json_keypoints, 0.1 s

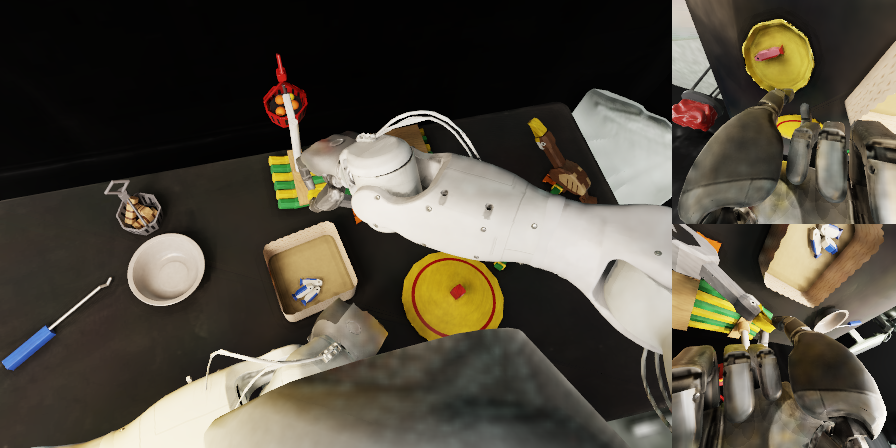R 547 1 104, 1 20 -98, -100 6 0, 13, tips -50 -80 196, -48 -102 197, -28 -75 100, -8 -78 94, 10 -86 82. L 287 -23 59, -2 0 -100, 89 -46 -2, 19, tips -45 81 194, -44 109 193, -26 77 97, -6 80 93, 13 86 84. Camera 180 34 788, 41 -8 -91, -20 -98 0
{"right": {"points": [545.4, -23.2, 221.6, 563.5, 0.2, 104.2, 530.3, 2.1, 104.1], "thumb": [-50.0, -80.0, 196.3], "index": [-48.0, -101.6, 197.2], "middle": [-28.3, -74.7, 99.6], "ring": [-8.4, -78.0, 93.7], "little": [9.9, -85.9, 81.8]}, "left": {"points": [289.0, -22.7, 179.0, 304.3, -32.0, 58.7, 269.3, -13.8, 59.3], "thumb": [-45.2, 81.0, 193.6], "index": [-43.7, 108.7, 193.3], "middle": [-25.9, 77.2, 97.3], "ring": [-5.6, 79.5, 93.1], "little": [13.2, 86.3, 83.9]}}

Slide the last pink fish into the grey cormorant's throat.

{"right": {"points": [545.3, -23.2, 221.6, 556.8, 0.6, 104.2, 536.9, 1.7, 104.1], "index": [-47.6, -100.7, 196.8], "ring": [-8.4, -78.1, 93.6]}, "left": {"points": [289.0, -22.6, 178.8, 305.6, -32.4, 58.5, 268.3, -13.0, 59.1], "thumb": [-44.8, 81.8, 193.2], "little": [13.2, 86.3, 83.8]}}
